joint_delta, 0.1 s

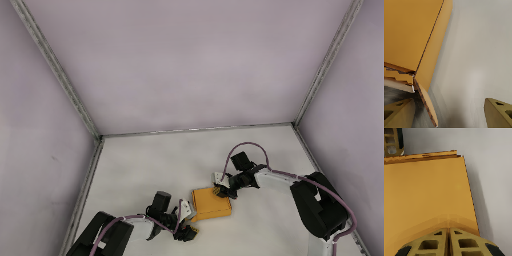R joints 23 113 67 -19 -42 -57, 340 -38 53, 2 74 -68, 100 -3 0, 0. L joints -25 97 29 12 46 26, 223 65 25, 3 -82 -58, -92 -25 30, 58. Camera -41 63 884, 68 -2 -73, -7 -100 -3

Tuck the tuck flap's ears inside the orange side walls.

R500500500490501499500 L499499500503507501501
